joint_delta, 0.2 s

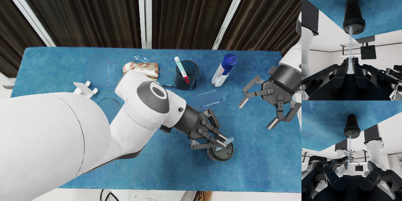R joints -36 29 25 -95 13 68 -19, 440 -275 254, -71 49 -51, -57 -82 1, 85. L joints -1 12 -30 -132 -81 119 -83, 368 -186 223, -29 -88 -38, 94 -34 6, 10. Camera 210 2 845, 38 4 -92, 11 -99 0

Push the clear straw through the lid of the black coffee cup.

R500500500500500500500499 L496518501502497510514490
